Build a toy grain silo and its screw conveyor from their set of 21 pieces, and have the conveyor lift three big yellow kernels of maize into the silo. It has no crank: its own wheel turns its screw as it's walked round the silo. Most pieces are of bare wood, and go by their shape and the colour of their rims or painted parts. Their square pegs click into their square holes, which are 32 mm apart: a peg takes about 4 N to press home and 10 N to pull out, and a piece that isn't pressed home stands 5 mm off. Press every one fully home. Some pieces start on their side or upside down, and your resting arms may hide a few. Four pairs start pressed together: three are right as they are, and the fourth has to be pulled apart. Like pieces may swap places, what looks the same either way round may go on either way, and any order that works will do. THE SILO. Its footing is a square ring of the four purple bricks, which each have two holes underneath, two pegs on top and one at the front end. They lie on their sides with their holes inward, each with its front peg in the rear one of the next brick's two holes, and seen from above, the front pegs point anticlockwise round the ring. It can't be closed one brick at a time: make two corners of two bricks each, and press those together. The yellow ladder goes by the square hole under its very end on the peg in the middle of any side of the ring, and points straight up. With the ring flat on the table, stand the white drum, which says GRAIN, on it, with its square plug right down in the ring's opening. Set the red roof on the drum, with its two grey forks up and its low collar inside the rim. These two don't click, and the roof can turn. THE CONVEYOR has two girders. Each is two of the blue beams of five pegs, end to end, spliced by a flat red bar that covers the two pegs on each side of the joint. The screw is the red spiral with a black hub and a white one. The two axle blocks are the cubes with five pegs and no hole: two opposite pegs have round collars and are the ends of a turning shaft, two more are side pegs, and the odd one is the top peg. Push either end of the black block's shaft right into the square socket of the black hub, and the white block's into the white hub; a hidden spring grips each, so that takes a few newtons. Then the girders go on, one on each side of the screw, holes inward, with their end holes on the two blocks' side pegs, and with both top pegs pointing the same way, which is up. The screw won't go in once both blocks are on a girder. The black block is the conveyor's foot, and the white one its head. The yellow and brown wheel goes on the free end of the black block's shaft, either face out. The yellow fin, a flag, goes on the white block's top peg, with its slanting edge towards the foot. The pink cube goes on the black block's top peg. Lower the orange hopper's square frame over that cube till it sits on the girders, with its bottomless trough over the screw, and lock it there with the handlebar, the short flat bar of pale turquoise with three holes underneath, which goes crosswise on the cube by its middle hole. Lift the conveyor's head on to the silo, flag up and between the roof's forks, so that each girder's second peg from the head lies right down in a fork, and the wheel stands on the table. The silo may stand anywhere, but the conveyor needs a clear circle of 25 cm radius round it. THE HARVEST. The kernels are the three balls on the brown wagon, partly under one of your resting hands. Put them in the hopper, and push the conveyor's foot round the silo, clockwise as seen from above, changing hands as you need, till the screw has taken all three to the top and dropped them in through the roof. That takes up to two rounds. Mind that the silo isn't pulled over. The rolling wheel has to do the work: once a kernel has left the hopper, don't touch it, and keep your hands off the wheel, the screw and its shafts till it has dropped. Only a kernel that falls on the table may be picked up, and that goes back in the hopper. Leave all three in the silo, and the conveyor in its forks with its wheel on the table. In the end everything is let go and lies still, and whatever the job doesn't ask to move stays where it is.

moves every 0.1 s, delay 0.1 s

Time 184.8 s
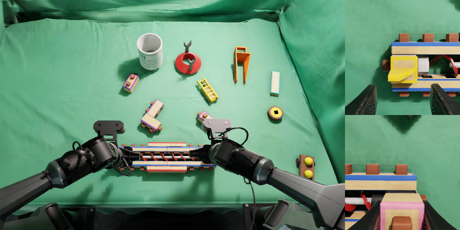C568 R534704298502596527600497503031 L461695296498596527600502502047

hold
hold
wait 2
R501501499
R502503498
R502505499
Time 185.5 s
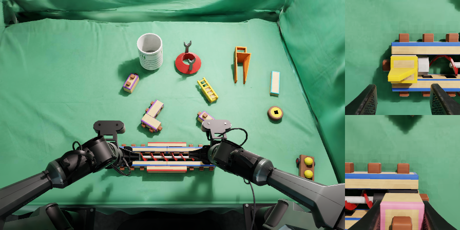C568 R534705298502596527600497503031 L461695296498596527600502502047

R501507500
R499505501
R499504500
R500503499
hold
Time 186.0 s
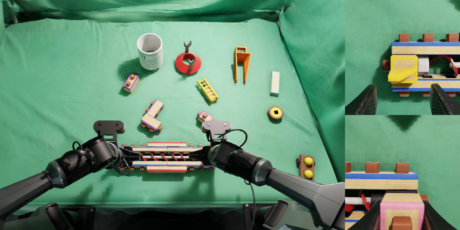C568 R534706298502596527600497503031 L461695296498596527600502502047

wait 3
R500502500
R500503500
R503508498498500498490
R506512495497501497490
R506512495497501497490
R507511495497500497490
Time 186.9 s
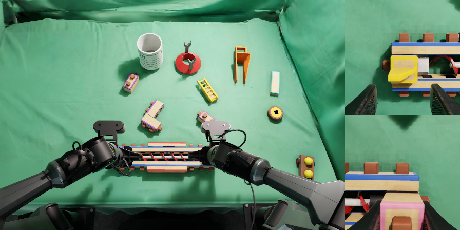C568 R534708298503596527600496503031 L461695296498596527600502502047

R512511491495501495490
R517514486493501492490
R514514487493501493490
R511513487494501495490
R506511491496501497490
R501509494497500499490
R500502498499500500490
R499496502501500501490
R500497501
R500498500
R500498500
R500498500
R500498500
R500498500
R500498500
R500498500
R500498500
R499498500
R499498501
R499498501
R499498501
R498498501500500500537
R498499501500500500537
R498499501500500500529
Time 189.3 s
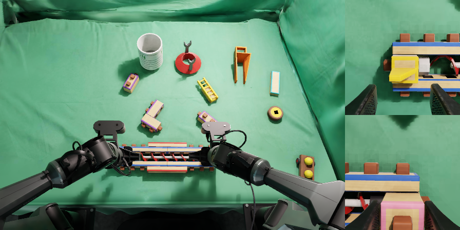C568 R534707298502596527600497503058 L461695296498596527600502502047

R499500501500500500509
hold
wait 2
R500486496
R500472492
R494460508502500503500
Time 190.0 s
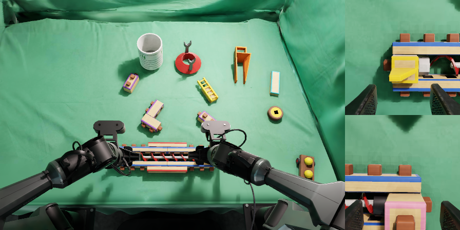C568 R533705298502596528600497503066 L461695296498596527600502502047

R488456526505500506500
R488461550508500507500
R491467565510501507500
R500477574510501504500
R506483578510501503500
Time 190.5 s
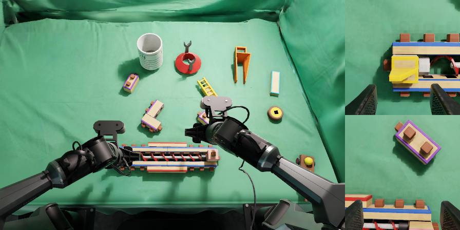C568 R529688314495593536600505502066 L461695296498596527600502502047

R516489578510501502500
R524494577509501500500
R534501573508501498500
R541505570508501497500
R548512565506502496500
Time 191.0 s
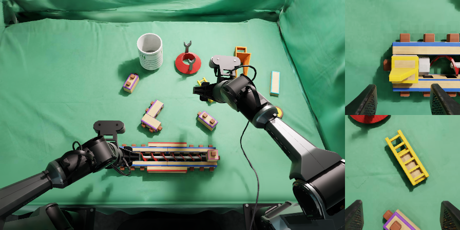C568 R536685346495588547600506500066 L461695296498596527600502502047

R553516560505502496500
R557521553504502495500
R559524547503502495500
R551527538502502495500
R543529531501501496500
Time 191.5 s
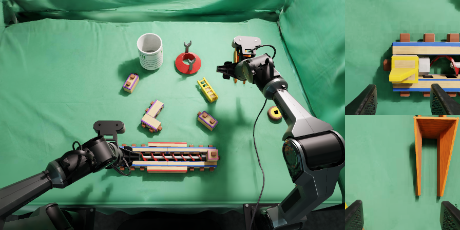C568 R558694369503586550600499496066 L461695296498596527600502502047

R525526524
R512522519
R504512513
R501504508503500501500
R501499506503501501500
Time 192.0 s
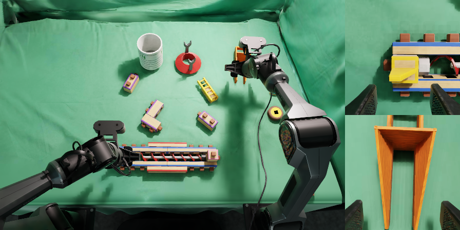C568 R566704376506587549600496496066 L461695296498596527600502502047

R502499505
R502499504
R502499504
R502500503
R501500502
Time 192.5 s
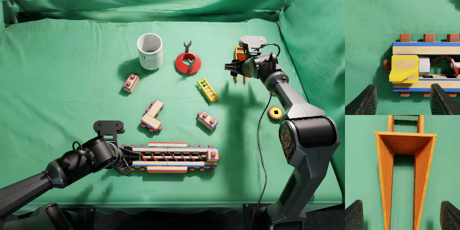C568 R566703377505586551600496496066 L461695296498596527600502502047

hold
hold
hold
hold
R501508505
R502516511501502500500
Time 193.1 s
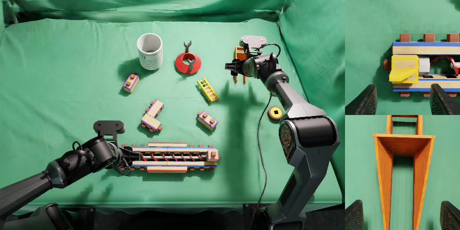C568 R567704378505586551600497495066 L461695296498596527600502502047

R503523514
R503525515501502500500
R504519513
R503514511
R503506507
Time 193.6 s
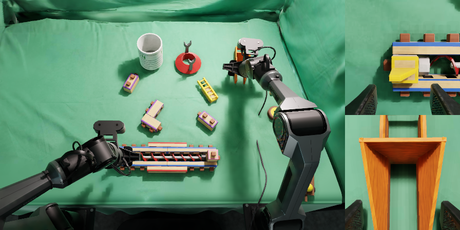C568 R567713383506586551600498492066 L461695296498596527600502502047

R502502504
R502499501
R502499501
R502499500
R502499500
hold
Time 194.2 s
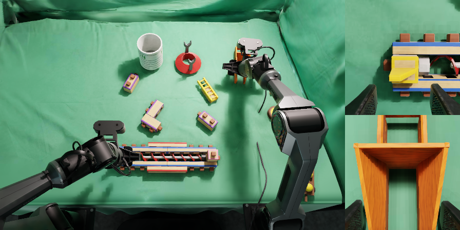C568 R567714384506585552600498492066 L461695296498596527600502502047

hold
R500500500500500499460
R500500500500500500460
R500500500500500500460
R499500500500500500460
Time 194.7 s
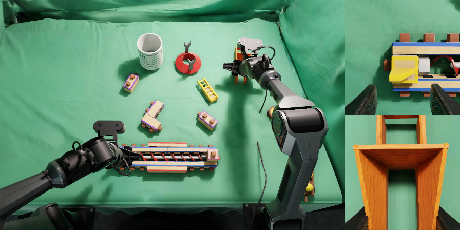C568 R568714384507585552600497492044 L461695296498596527600502502047

R499500500500500500460
R499500500500500500460
R499485499
R499469498
R484464478497502502490
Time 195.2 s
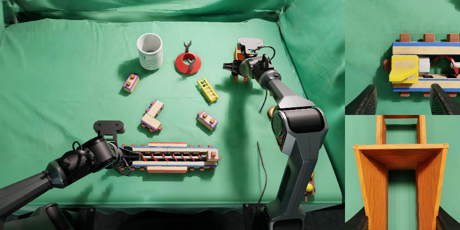C568 R568713384507585552600497492044 L461695296498596527600502502047

R469464460495504503490
R459476440493507504490
R458488429491508504490
R467496422491509502490
R474497420492510501490
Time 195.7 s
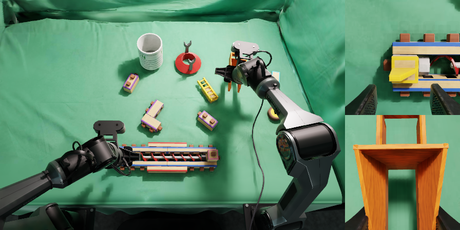C568 R556701365507589546599500486044 L461695296498596527600502502047

R483498418494511499490
R490499417495512498490
R500502416497512497490
R507504416498512497490
R517507418500513496490
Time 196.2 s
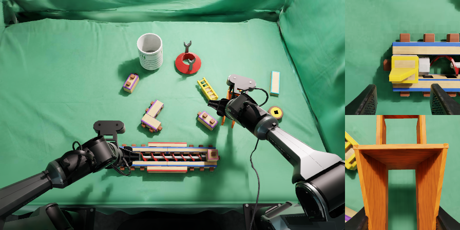C568 R551700331514591539596498472044 L461695296498596527600502502047

R525510420501513495490
R535514426504513495490
R542517431506513495490
R535525451506510495490
R527532469504508496490
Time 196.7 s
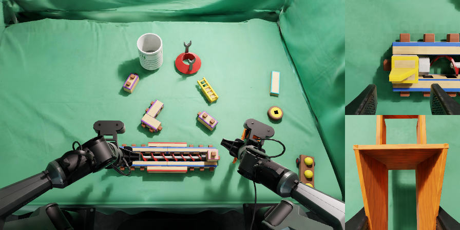C568 R563706299524588542590497456044 L461695296498596527600502502047

R515528486503504497490
R507523495
R503514498
R505507498
R506504497499500497490
